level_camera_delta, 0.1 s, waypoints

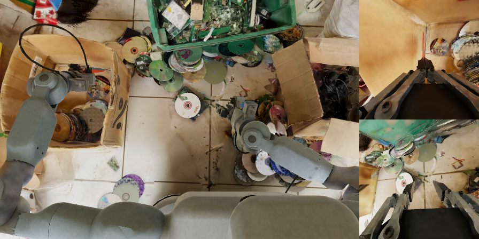R 174 1211 282, -26 80 53, 95 31 -1, 49. L -380 1087 389, 3 87 49, -6 49 -87, 1. Camera 1347, -1 98 18, 100 1 0

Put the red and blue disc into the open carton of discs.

R499501500500499500501 L480630520481497501499
